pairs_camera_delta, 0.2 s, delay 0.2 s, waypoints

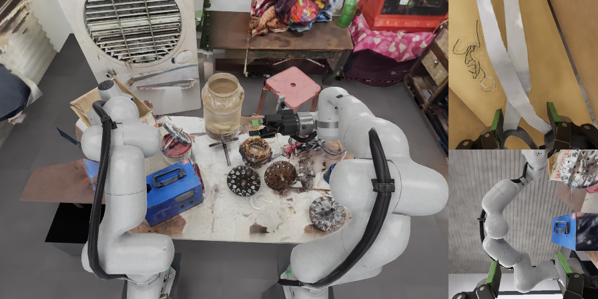R 100 -77 995, -99 9 -6, -1 40 92, 77. L -495 -105 1418, 0 48 88, 91 -36 20, 63. Camera 1170, 2 -55 -83

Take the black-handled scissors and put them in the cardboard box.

R: position x=-1 y=+0 z=+1 rotation rx=+0.1 ry=+0.0 rz=-0.1 grip=-1 | L: position x=-2 y=+5 z=+11 rotation rx=+0.1 ry=+0.0 rz=+0.5 grip=-39
